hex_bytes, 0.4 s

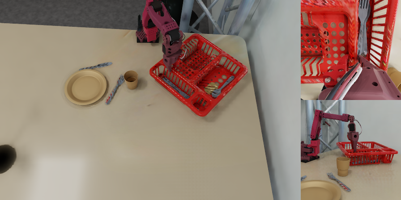R 88 670 483, 4 99 -11, -71 -5 -70, 17. Camera 740, 0 89 45, 100 0 0

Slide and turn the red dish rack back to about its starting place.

8A294F8177F07E467DFB0
